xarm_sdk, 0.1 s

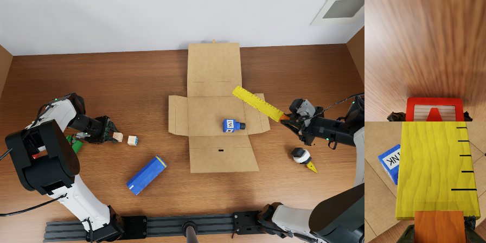R 300 -313 192, 52 59 -62, 76 -65 1, 20. L 324 277 20, -8 -52 -85, 99 -14 0, 29. Camera 68 20 797, 37 -1 -93, -4 -100 -1
right.set_servo_cartesian([300.4, -312.5, 191.8, 178.9, -52.0, 50.0])
right.set_gripper_position(167)
left.set_servo_cartesian([323.5, 276.5, 19.6, -179.7, 31.4, 82.1])
left.set_gripper_position(248)

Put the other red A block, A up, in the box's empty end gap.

right.set_servo_cartesian([300.5, -312.4, 191.7, 178.7, -52.0, 50.3])
right.set_gripper_position(132)
left.set_servo_cartesian([328.1, 278.6, 40.9, -181.5, 30.2, 80.7])
left.set_gripper_position(207)
